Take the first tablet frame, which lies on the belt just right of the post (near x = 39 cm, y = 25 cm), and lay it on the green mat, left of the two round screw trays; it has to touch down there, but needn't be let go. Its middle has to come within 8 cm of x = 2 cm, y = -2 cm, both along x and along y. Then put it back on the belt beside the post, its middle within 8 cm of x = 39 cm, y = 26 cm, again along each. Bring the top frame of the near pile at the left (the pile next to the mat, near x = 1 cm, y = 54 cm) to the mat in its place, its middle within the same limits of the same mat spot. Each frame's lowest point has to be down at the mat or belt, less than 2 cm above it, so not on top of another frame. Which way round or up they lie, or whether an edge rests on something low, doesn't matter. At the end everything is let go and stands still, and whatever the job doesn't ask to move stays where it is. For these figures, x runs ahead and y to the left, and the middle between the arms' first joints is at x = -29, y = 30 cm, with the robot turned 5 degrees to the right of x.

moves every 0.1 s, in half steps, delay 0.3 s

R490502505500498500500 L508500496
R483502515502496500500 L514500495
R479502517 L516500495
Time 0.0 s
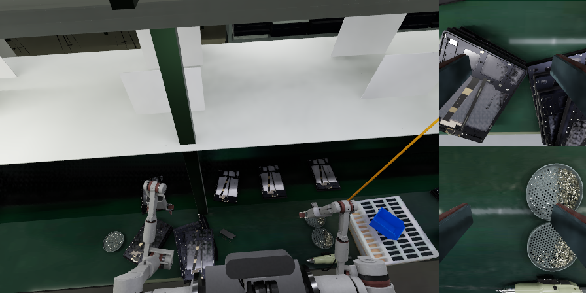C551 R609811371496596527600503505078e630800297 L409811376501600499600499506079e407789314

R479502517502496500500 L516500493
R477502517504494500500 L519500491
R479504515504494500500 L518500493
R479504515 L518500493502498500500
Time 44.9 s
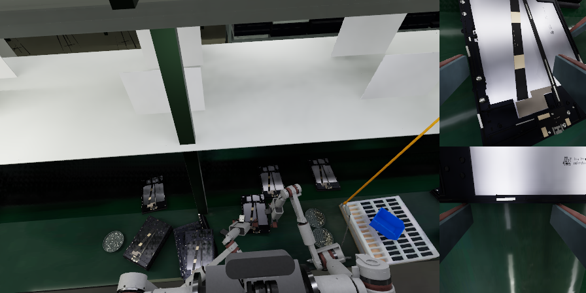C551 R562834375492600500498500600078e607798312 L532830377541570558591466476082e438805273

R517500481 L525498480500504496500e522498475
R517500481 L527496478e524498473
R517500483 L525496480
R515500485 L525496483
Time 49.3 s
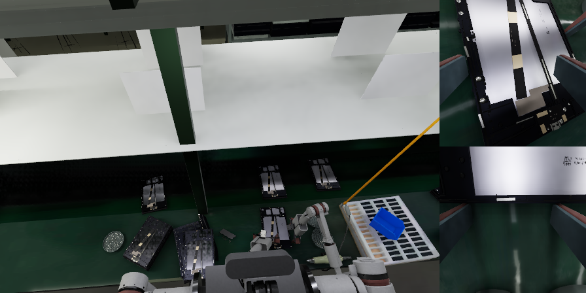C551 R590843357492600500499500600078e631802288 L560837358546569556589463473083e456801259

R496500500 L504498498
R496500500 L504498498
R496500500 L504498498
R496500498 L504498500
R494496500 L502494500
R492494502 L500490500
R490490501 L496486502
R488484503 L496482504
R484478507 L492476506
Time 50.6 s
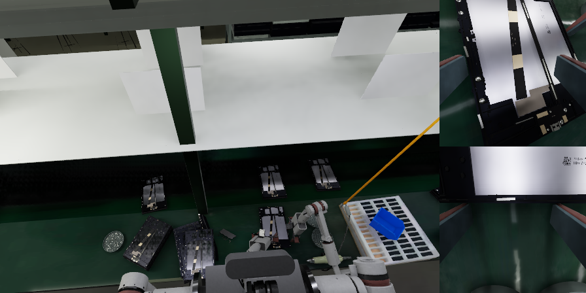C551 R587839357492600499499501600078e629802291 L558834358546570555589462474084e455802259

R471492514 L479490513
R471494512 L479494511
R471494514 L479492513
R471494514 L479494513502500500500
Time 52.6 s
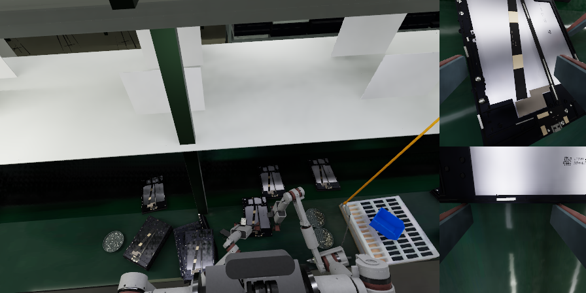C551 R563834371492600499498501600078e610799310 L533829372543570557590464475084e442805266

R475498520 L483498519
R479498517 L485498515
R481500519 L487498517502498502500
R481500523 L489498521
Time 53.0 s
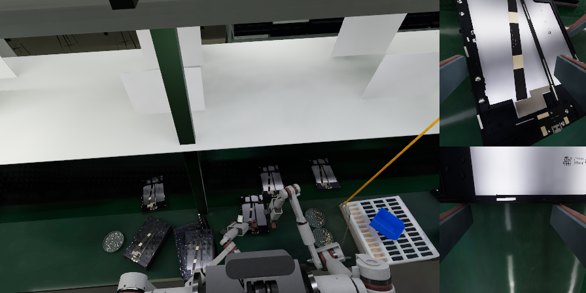C551 R559834375491600499497501600078e606797313 L529829376543570558590465476084e439805270

R481498523500498500500 L491496523
R481498523 L489496523502498500500
R480498525 L487498523
R481498523 L489498521500498500500e486498525
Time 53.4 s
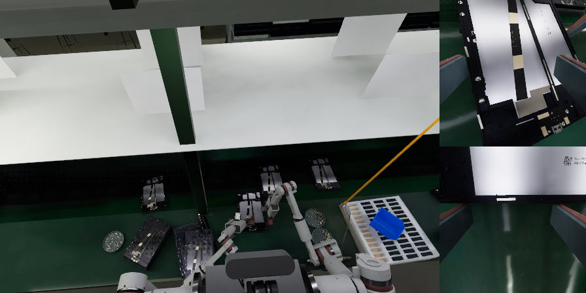C551 R555834380491600499497501600078e604795317 L526829381542570559591466476083e438805272

R481498523502498500500 L489498523500498502500e486498527
R483498521 L491498519
R485500521 L493496520502498500500
R484500525 L493496522
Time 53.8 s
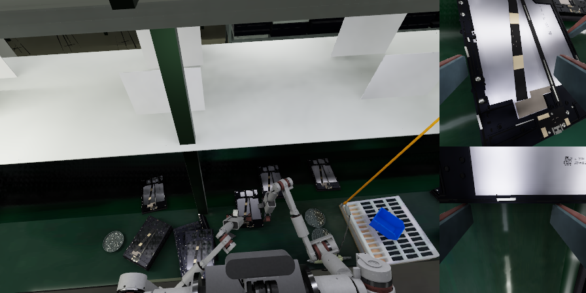C551 R552834385491600499496501600078e601793321 L522829385540570560592467478083e436805276

R482498525500498502500 L493498524502498500500
R482498525 L492498526
R484498527 L492498526502498500500e486496529
R484498525 L492498526e484494531
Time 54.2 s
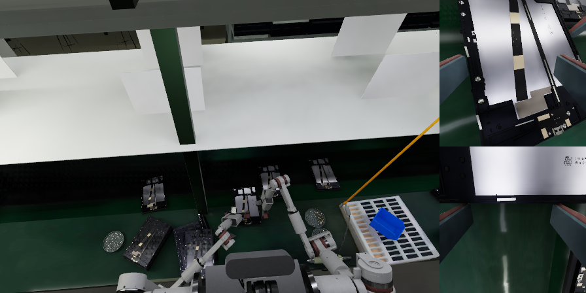C551 R549834389492600499495500600078e599791324 L520829390538570561592468479083e435804279

R483498523500498500500 L493498524500500502500
R485498521 L495496520
R485498523 L495496522502498500500
R484498525 L495498524
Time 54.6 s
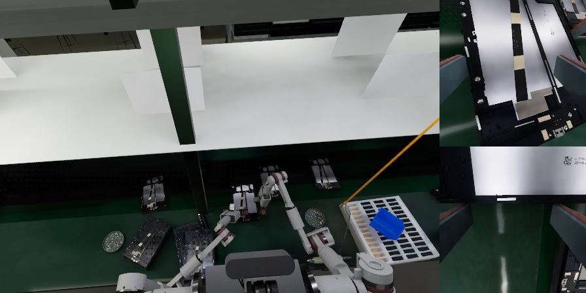C551 R547834395491600499494501600078e596788328 L517830395536570562593469480083e433804284

R484498527 L495498524502498500500e488494525
R484498527500498500500 L494496526e486492529
R484498525 L494498526502500502500
R484498525 L494498526
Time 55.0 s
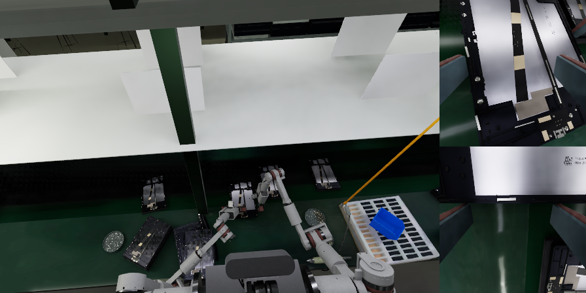C551 R544834400492600499493501600078e594785332 L515830400535570563594470482083e432803287

R482498525 L495496524500498500500
R485496523 L495496522
R487498523500498502500 L497498522502500500500e489492523
R485500523 L497500522e486492525
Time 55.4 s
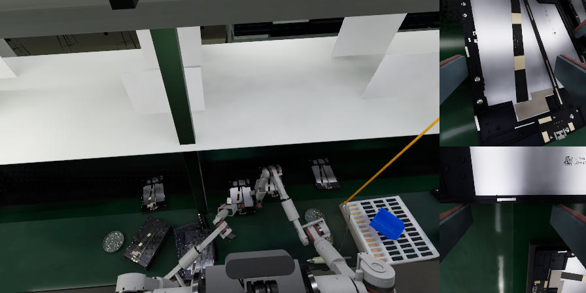C551 R542834405492600499493501600078e592781336 L513830405533570563594472483083e430802292

R484500525 L495498524502498502500
R484498525 L494498526
R482498527500498500500 L494498526
R482500525 L495498524502498500500
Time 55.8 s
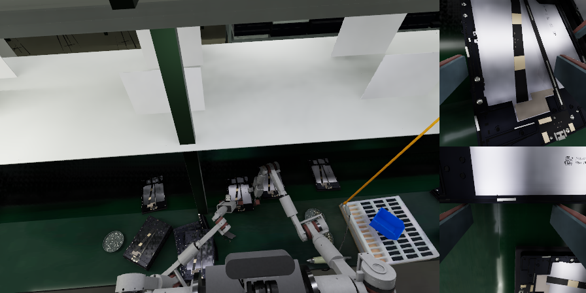C551 R540834410492600498492501600078e590778339 L510830410531570564595472484083e429800296

R482500525 L495500524
R487498519 L499500518e486490525
R489502515 L499502516e482490525
R489508513 L497506514
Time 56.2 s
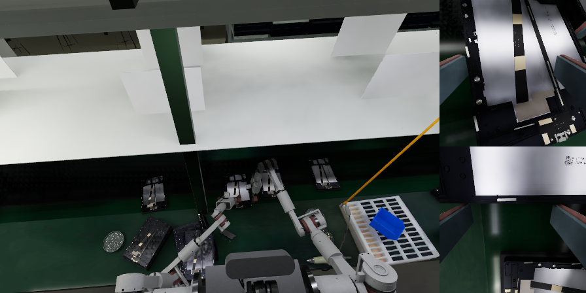C551 R538835415492600498491501600078e587773343 L508831416529570565595474485083e429799299

R489510513 L499508512
R489508513 L499508512
R489506509 L499506510
R490506507 L502506508
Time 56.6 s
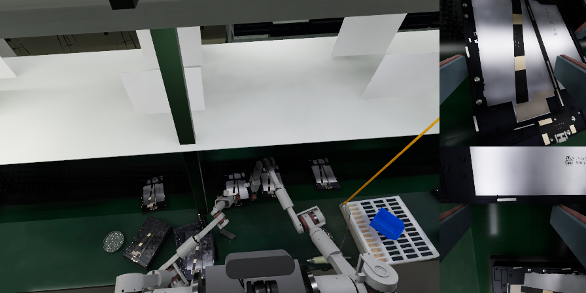C551 R536836419492600498491501600078e585770345 L507832419529570565595474485083e426798302

R492508507 L502508506
R494508506 L502506504e491494511
R492506506 L504506504e491494511
R492506506 L504506504
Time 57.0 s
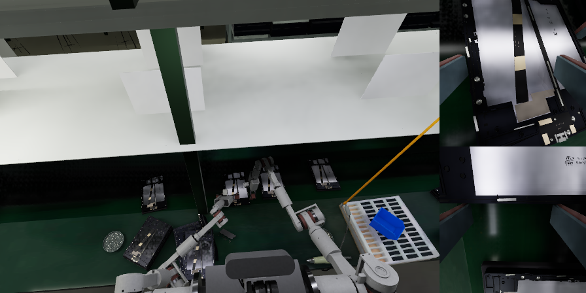C551 R535838421493600498491501600078e584768347 L506834421529570565595474485083e425797303

R494504504 L504504504
R494502504 L504502502
R494504502 L504502500
R494504502 L506502500
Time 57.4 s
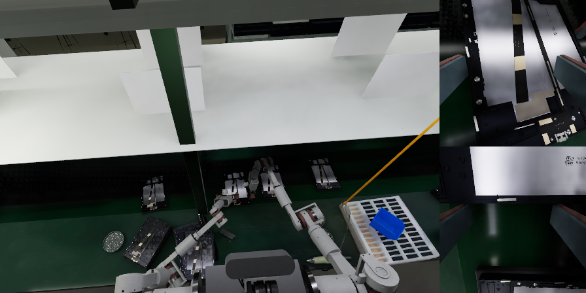C551 R535840422493600498491501600078e583766347 L505836422529570565595474485083e424797305

R494504502 L506502500
R494502502 L504502500
R494502500 L504502500
R496502502 L506502500
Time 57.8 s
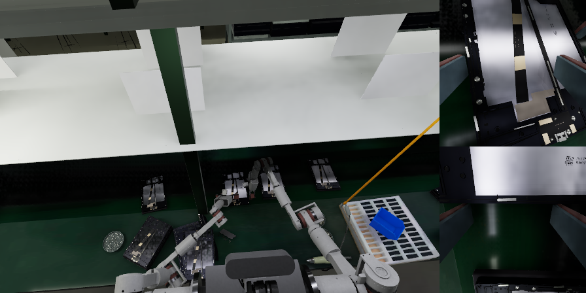C551 R535841423493600498491501600078e583766348 L505837423529570565595474485083e424797305

R496504502 L506502500
R494504500 L506502500
R494502502 L504502502
R494502502 L504502500
